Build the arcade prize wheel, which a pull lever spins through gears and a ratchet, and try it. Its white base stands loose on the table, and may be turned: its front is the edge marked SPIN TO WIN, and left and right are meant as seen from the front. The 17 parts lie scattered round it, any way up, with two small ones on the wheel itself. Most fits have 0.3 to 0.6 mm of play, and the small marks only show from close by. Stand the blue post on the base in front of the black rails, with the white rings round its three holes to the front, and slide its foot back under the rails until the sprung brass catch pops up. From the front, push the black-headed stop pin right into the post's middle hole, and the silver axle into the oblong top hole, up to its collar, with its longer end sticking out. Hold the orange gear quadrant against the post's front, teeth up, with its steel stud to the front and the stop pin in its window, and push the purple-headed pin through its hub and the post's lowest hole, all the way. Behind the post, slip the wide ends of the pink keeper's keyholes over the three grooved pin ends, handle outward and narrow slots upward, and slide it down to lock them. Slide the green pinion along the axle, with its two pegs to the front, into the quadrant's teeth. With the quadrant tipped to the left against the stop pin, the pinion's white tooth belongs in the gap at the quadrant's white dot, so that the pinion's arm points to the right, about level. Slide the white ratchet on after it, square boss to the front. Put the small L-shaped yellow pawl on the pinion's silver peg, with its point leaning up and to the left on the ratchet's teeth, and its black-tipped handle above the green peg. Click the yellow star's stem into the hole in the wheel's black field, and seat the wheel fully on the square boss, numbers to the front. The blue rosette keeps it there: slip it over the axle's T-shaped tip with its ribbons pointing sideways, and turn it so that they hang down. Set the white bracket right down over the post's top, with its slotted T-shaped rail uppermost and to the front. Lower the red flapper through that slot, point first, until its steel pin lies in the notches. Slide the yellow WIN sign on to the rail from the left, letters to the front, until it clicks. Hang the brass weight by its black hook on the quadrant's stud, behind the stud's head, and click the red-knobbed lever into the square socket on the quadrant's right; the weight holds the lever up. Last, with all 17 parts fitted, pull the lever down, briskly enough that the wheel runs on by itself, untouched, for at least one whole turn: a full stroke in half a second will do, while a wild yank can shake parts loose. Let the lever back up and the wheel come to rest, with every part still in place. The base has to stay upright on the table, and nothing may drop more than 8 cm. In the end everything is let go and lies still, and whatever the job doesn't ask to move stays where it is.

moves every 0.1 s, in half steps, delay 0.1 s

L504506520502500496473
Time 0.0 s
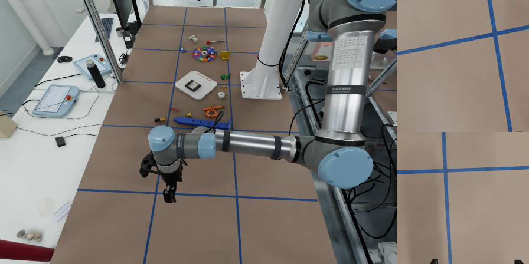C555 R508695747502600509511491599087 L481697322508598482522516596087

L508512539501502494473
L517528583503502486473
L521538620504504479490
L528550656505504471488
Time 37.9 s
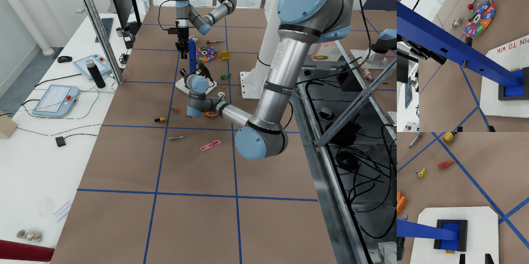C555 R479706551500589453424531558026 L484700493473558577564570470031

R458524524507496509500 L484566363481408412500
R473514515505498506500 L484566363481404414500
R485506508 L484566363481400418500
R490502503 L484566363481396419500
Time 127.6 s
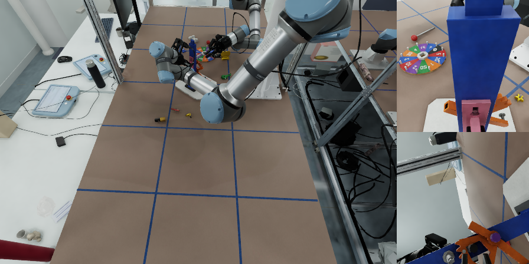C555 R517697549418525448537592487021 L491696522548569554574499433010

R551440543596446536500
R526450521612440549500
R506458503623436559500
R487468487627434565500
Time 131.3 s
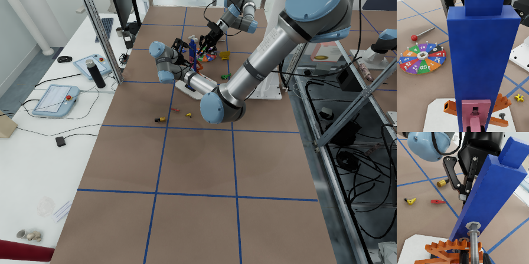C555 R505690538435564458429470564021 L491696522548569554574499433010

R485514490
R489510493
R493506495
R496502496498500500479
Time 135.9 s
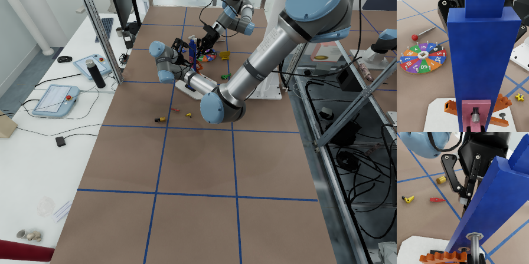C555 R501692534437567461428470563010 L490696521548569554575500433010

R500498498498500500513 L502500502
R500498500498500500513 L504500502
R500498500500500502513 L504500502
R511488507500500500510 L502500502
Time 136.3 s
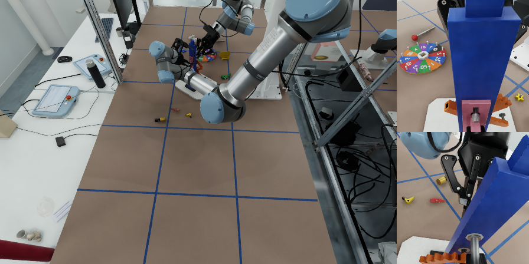C555 R501692534437567460428470563018 L491696521548569554575500433010

R522478514
R535466523
R543460528
R541462526
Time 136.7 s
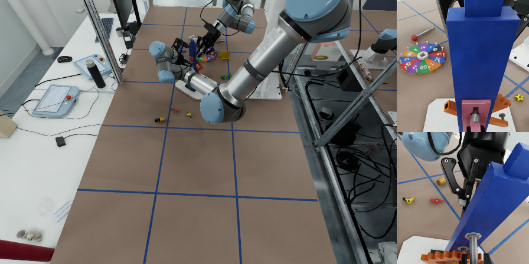C555 R503689535437567460429470563023 L491696522548569554574500433010

R539466524
R528476517
R519484510
R511492505
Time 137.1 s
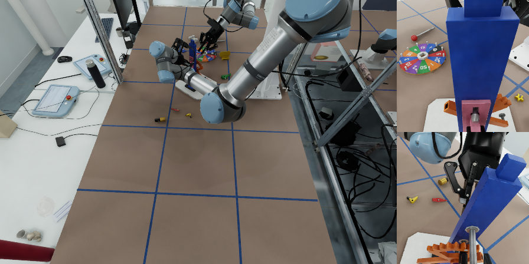C555 R507685538437567460429470563023 L491696522548569554574500433010

R506496503
R504500502
hold
hold
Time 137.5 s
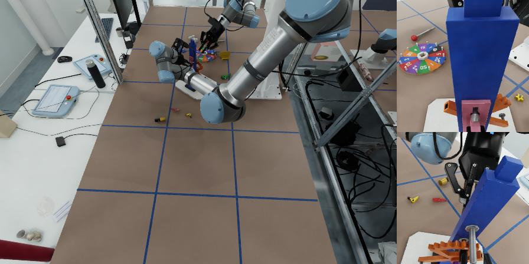C555 R508685539437567460428470563023 L491696522548569554574500433010

hold
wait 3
R507502513504506496478
R517504526507512491478
R529510543512520485478
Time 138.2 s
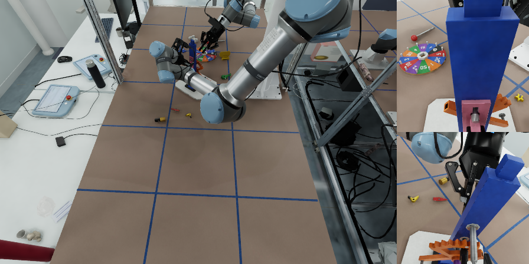C555 R508685539437567461429470564023 L491696522548569554574500433010

R538516558516526480490
R534538553514522482487
R527560543512516485500
R510594517503504494500
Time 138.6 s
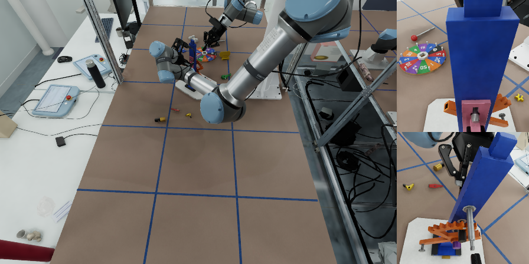C555 R512687545439574470433471568001 L491696522548569554574500433010

R495620492496492500500
R485632475490486505500
R481632468487480509500
R476612466489482509500
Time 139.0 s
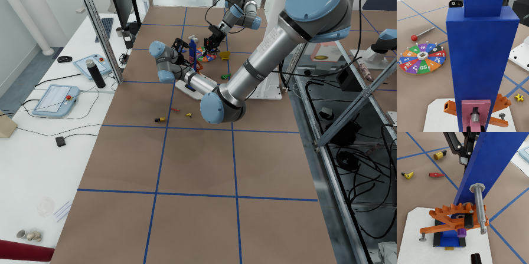C555 R512699545440574470432472568001 L491696522548569554574500433010

R474592466491486507500
R470566467494490505500
R466548467496494504500
R469530471
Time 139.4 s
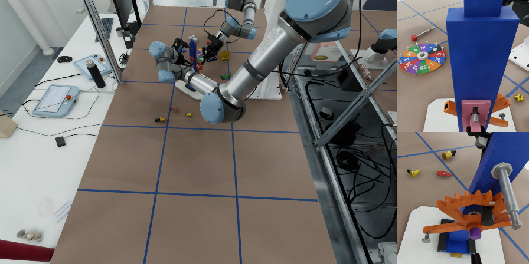C555 R509711541440571463428473564001 L491696522548569554574500433010

R473518475
R478510480
R482504486
R487502487
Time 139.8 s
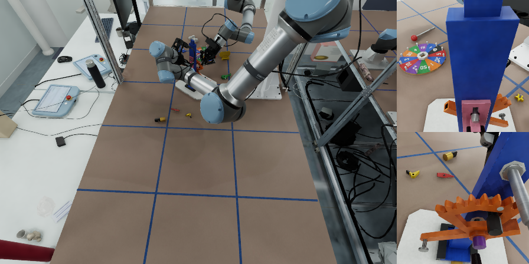C555 R506714538440570462428473564001 L491696522548569554574500433010

R489500491
R489500491
R489500491
R489500491
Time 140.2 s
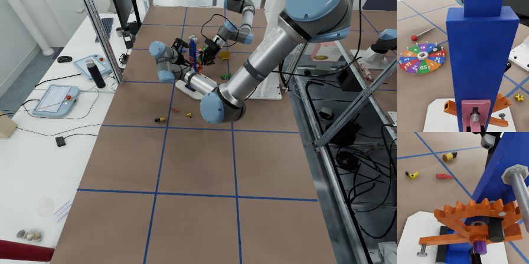C555 R505715537440570462428473564001 L491696522548569554574500433010

R491498491
R491498493
R493498495
R496498496
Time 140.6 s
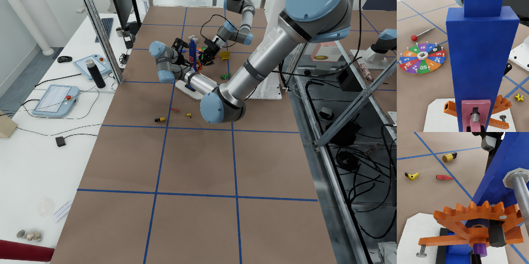C555 R505715536440570462428473564001 L491696522548569554574500433010

R496500498
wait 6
R498498500
R498500498
R498500496
R495500494
R496500496
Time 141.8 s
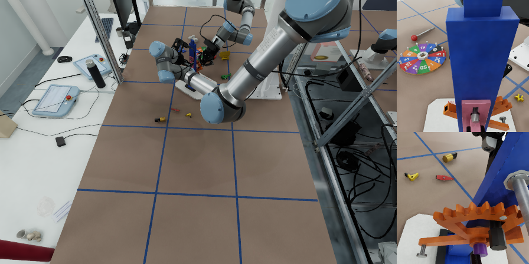C555 R504715535440570462428473564001 L491696522548569554574500433010

hold
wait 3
R513492509
R524484520
R537474530
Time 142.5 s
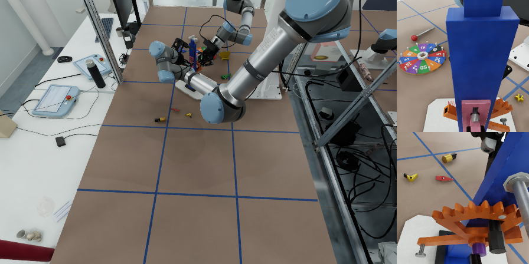C555 R503714535439570462428472564001 L491696522548569554574500433010

R546470539498500500500
R542458538488496501500
R536448534476494504500
R523442524469490507500
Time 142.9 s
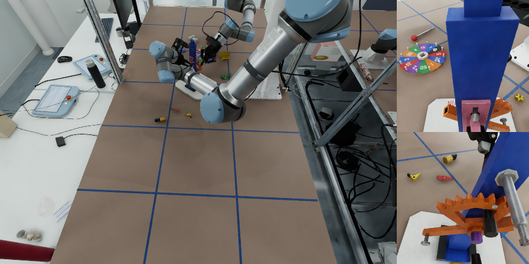C555 R508711539439569460428473564001 L491696522548569554574500433010

R513440513463490510500
R500456498467490510500
R487470487475492507500
R478486482482496504500
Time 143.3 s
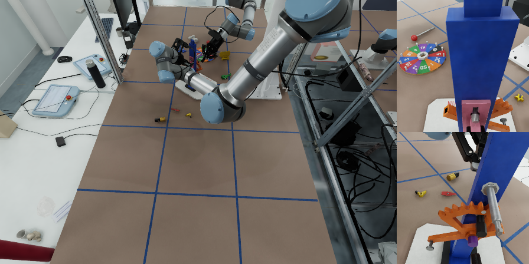C555 R510704540439561449426480564001 L491696522548569554574500433010

R473498477490498503500
R478502478
R482502482
R487502487
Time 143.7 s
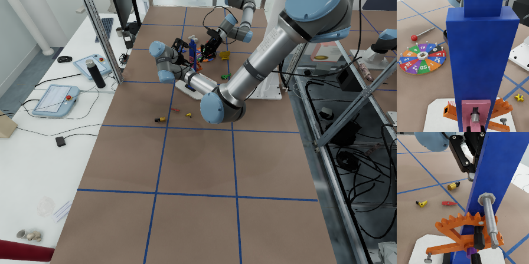C555 R507703538439557445426482564001 L491696522548569554574500433010

R491502489
R493502491
R493500493
R495500492
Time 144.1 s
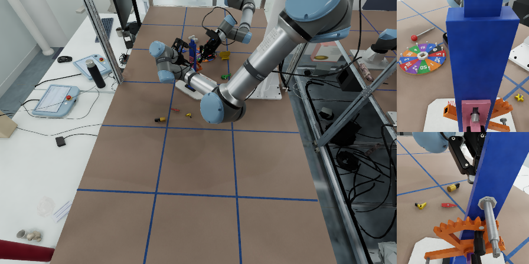C555 R505703537439556445426482564001 L491696522548569554574500433010

R495500494
R495500494
R495502494
R495502494
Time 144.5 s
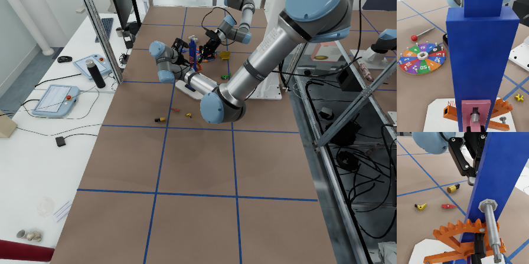C555 R505703536439556445426482564001 L491696522548569554574500433010

R496502496
hold
hold
hold
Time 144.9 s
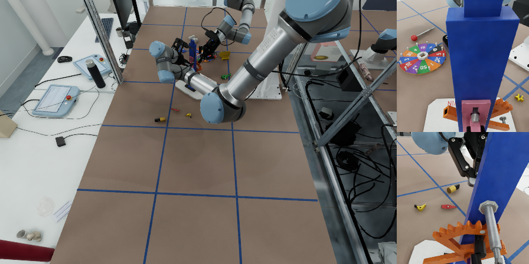C555 R504703535439556445426482564001 L491696522548569554574500433010

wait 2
R500500498
R498500496
R495500494
R493500493
R495500494
R496500496
hold
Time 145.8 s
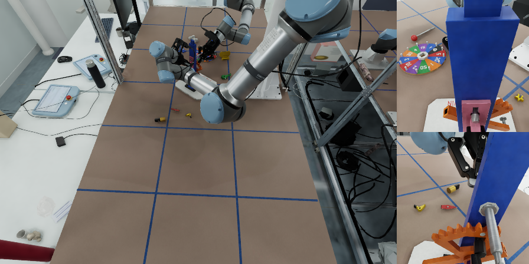C555 R504704534439557445426482564001 L491696522548569554574500433010

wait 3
R511492511
R522488522
R536482534
R547480545
R540500538506500497500
